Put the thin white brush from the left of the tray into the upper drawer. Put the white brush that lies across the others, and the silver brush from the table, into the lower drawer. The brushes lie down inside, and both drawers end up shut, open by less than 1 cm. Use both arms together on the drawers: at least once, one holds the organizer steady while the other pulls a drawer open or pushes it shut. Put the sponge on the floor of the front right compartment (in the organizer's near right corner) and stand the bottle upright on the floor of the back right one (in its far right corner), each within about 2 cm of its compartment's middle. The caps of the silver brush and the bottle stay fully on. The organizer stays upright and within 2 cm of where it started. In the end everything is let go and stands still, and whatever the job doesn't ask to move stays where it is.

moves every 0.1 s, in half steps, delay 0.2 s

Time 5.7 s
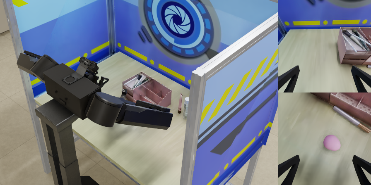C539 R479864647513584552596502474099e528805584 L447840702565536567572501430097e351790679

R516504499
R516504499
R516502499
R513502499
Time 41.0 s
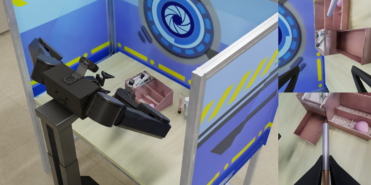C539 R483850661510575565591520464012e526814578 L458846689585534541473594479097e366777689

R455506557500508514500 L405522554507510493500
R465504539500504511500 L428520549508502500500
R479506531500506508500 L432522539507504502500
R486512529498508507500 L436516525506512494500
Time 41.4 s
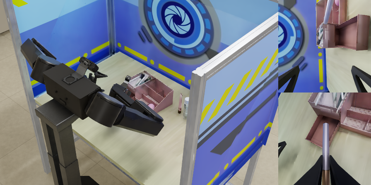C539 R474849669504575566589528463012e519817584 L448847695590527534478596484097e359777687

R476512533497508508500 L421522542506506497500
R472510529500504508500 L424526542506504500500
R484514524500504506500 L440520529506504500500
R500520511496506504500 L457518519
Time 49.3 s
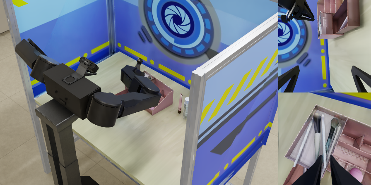C539 R501845698527578556590499457016e515791605 L435849702595519525483598490097e354776685

hold
R501512510500496500500
R502522517
R507522510
R508518506499500499500
R507514510
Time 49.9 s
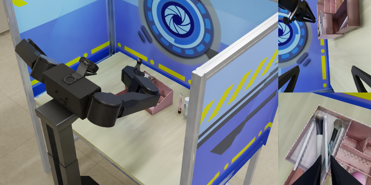C539 R501848700526578557591500459016e514792606 L435849702595519525483598490097e354776685

R507510507
R503512506
R503512506
R503512506
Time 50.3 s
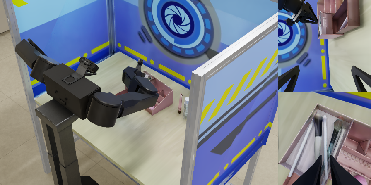C539 R502850702526578557592499460016e513792607 L435849702595519525483598490097e354776685

R506512506
R505512509
R504510507
R503506503
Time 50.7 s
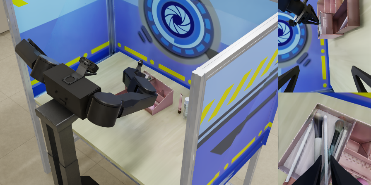C539 R503852704525578557592499460016e511793607 L435849702595519525483598490097e354776685

hold
hold
hold
hold
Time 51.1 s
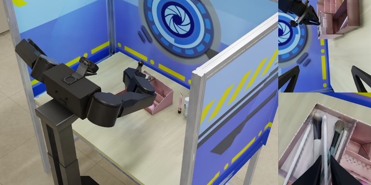C539 R503853704526578557592499460016e510793608 L435849702595519525483598490097e354776685

R500500500499500501492
R500500500500500500492
hold
hold
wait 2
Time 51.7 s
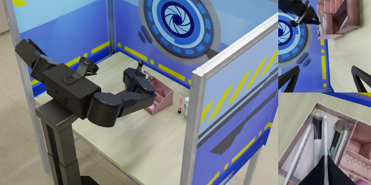C539 R503853704525578557592499460005e510793608 L435849702595519525483598490097e354776685

R499500499500500500495
R499500499500500500495
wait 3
R500492494500498500496
R499484487
R493474484501494501496
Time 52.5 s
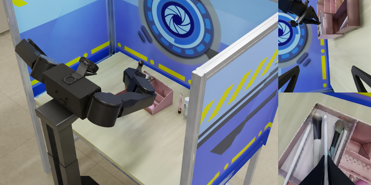C539 R503853704526578557591499459005e511793607 L435849702595519525483598490097e354776685

R505470479
R505462473506498497496
R496450473509498495496
R478456474509496497496
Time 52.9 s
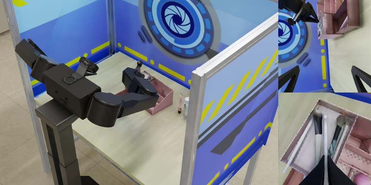C539 R501851700523579557592501460005e514793605 L435849702595519525483598490097e354776685

R470468474507496499496
R457486466508500503496
R447498459508502506496
R457508466504500504496
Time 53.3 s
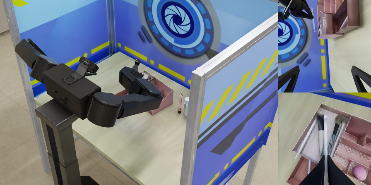C539 R497844695525576560591503459005e517794603 L435849702595519525483598490097e354776685

R454504469504500504496
R457496466507506504496
R436500461508502509496
R428506458508500509496
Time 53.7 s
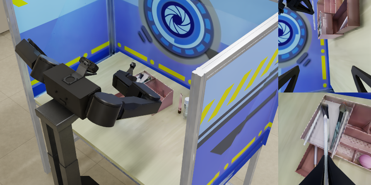C539 R488845687525575562589508454005e516800600 L435849702595519525483598490097e354776685

R426498460511502509496
R426494465510500510496
R426496468507498510496
R441492473508500506496
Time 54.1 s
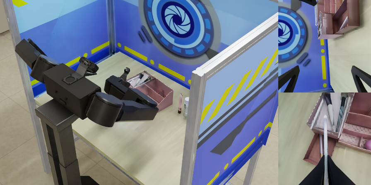C539 R478847680524573563586514451005e513807598 L435849702595519525483598490097e354776685

R461492485506498503496
R469502488501498504496
R479508490501500504496
R479522492497496506496
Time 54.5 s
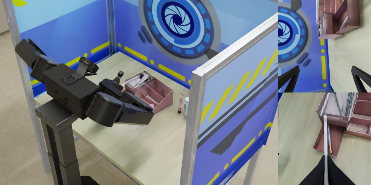C539 R470847675522573565585519450005e508813597 L435849702595519525483598490097e354776685

R485526495494496506496
R499520501
R504518502496500501496
R503520500494500503496
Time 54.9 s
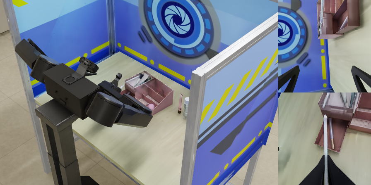C539 R467850674519574565585521452005e507815596 L435849702595519525483598490097e354776685

R507516502e496512490
R508520500494502503496e495516489
R510522499494502503496
R511520500
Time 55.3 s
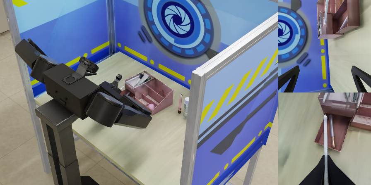C539 R466853674517576563585521452005e506817595 L435849702595519525483598490097e354776685

R513512502
R510510499
R511506500
R510504502
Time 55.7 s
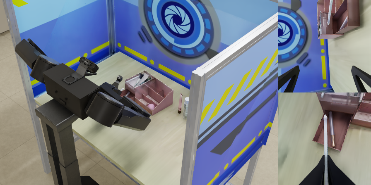C539 R466856674516577562585521452005e505819594 L435849702595519525483598490097e354776685

R510504502
R511504500
R508502500
R506500500
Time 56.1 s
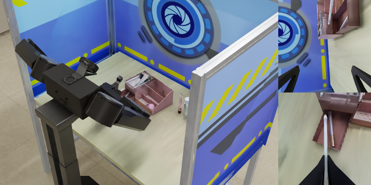C539 R466856674516577561585521451005e505819594 L435849702595519525483598490097e354776685

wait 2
R508514506490500504496
R512528510483500508496
R522532518484502507496
R523522522489502505496
R519516526493502504496
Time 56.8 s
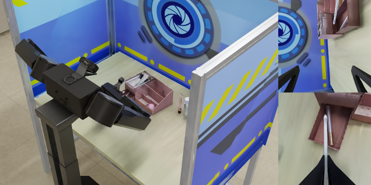C539 R468861674513582556584520450005e505818594 L435849702595519525483598490097e354776685

R519508534
R522506537501502499496
R527506540504502496496
R527506543504500499496
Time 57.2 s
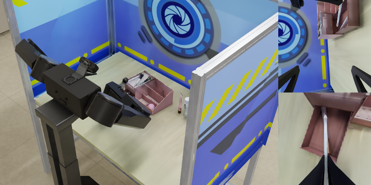C539 R473865679512585552584520449005e506817595 L435849702595519525483598490097e354776685

R529506542504500499496
R523504533
R514504523503502497496
R502504517504500499496
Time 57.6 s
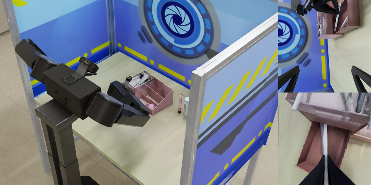C539 R478867686513582555584520450005e505816596 L435849702595519525483598490097e354776685

R497506511506500497496
R494514506507500496496
R487520501509498497496
R486518497
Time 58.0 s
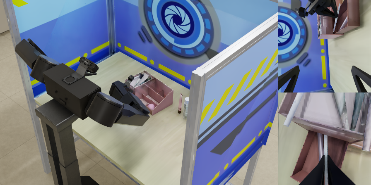C539 R482868690517579559584520450005e504816597 L435849702595519525483598490097e354776685

R490508498e499498501
R497498503500500500514e503492506
R496496501499498499513
R499496501500498497511
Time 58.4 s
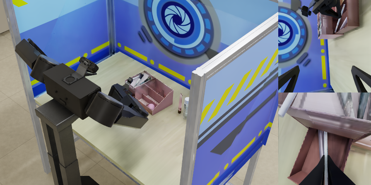C539 R480871689515578560584522450006e503818596 L435849702595519525483598490097e354776685

R497496503
R497496503
R499496501
R496474496
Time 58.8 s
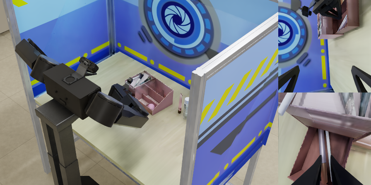C539 R480870689516578560584521450016e503817596 L435849702595519525483598490097e354776685

R495454489
R490430490506496500500 L512508486503494500500
R496428484506498497500 L523514470503488500500
R511452476503500494510 L541522439499488496500
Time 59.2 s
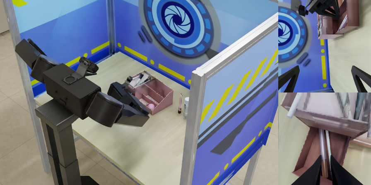C539 R479864688516579559584520450016e505815597 L434849704594519529482598492097e355778685

R512468472503500494510 L557524418497490494500
R515482472502502496506 L560524418494492494500
R526490464500504492500 L556518425496490496500
R537492457502506487500 L553520431499488496500
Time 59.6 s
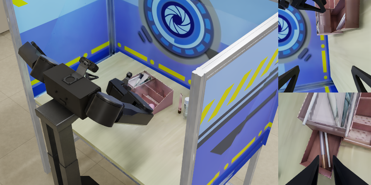C539 R481858684520578559584518448025e509813596 L439853696590517540484598493097e359783685

R535494459502504487500 L554516429497490494500
R541498453500506486500 L553512442497494494500
R545496449500510486500 L546506456497494494500
R551496443500510486500 L545506463499494496500
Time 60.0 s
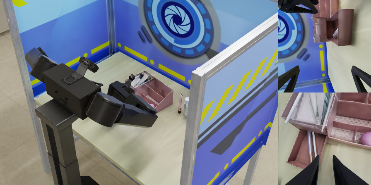C539 R489857676532576557581509443025e514813592 L447858685585517550485599492097e366792685

R535496461502506490500 L538502467497498494500
R538500467502506493500 L543498473497498494500
R549500465502512493500 L546498481499496496500
R568506452499516493500 L559498478499498493500e531532492
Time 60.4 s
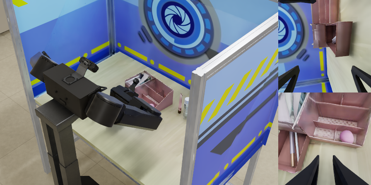C539 R496857668541573555578503437025e518813588 L452860682583516554486599492097e371797684

R546508464499510496500 L546496481e523526492
R545508472501510499500 L534498490502498496500
R550508472503514500500 L528502495
R556514466501516501500 L534500492500500497500
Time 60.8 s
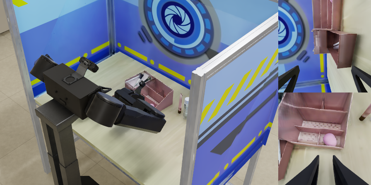C539 R507857662549571551572499431025e523813583 L459860679581515556488599492097e375801683

R556520472500514500500e505528459 L526498495
R550524483500514500500 L514496503
R547548489497512506500 L511496503
R545552496496508504500 L511498503
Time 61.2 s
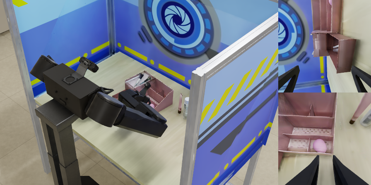C539 R516858660554568549567501425025e524816579 L462860678582515556488599491097e377803683

R540546495496508501500 L511498503
R531540495496508501500 L511496503
R520536498496506504500 L510498502
R513532499497504506500 L507498502
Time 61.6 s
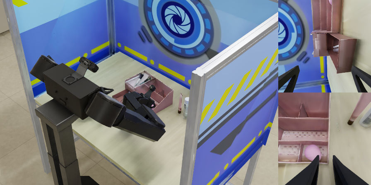C539 R524864661556568547565500424025e522819576 L462860678582514556488599492097e377803683

R506526500e483520491 L504498502
R500524500e482520492
R500524500
R503524500
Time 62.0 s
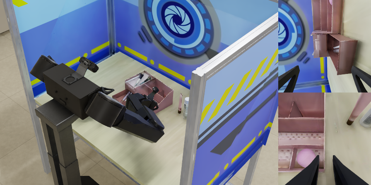C539 R526867662556569546564500423025e522821575 L463860678582514556489599492097e377803683

R504522502
R499520499
R494516494
R490512495
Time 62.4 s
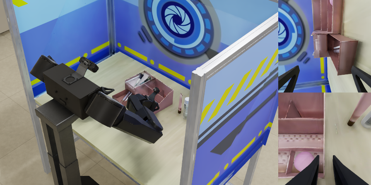C539 R528869663556569546564499423025e520822575 L463860678582514556489599492097e378803683

R492510497
R492510497
R492510497
R493508496
R497506497
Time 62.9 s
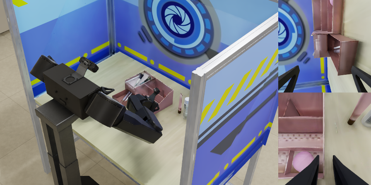C539 R528870663556570546564500423025e520822575 L463860678582514556489599492097e378803683

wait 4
R497500503
R493502507
R493500507500500500475
R497500503500500500475
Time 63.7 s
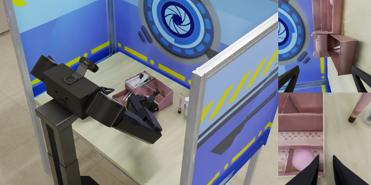C539 R527871663555570545563500423025e519823575 L463860678582514556489599492097e378803683

R503500500499500499488
hold
hold
hold
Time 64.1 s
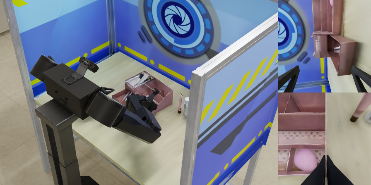C539 R526871663555570545563501423002e519823576 L463860678582514556489599492097e378803683

R500500497501498499499
R497500494501496499499
R495500491
R489500491500494500499
R486500488500492500499
R486498488501490499499
R488500490500492500499
R490500493
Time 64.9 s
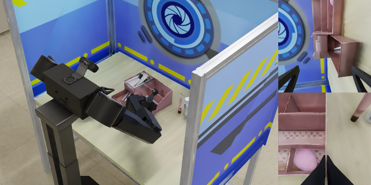C539 R525871663554570546565500424002e519823575 L463860678582514556489599492097e378803683

R492500494
R494500494
R493500496
R496500496
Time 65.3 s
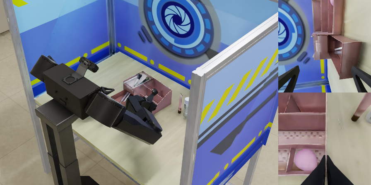C539 R525871662553570547566500425002e519823574 L463860678582514556489599492097e378803683

R497500497
hold
hold
hold
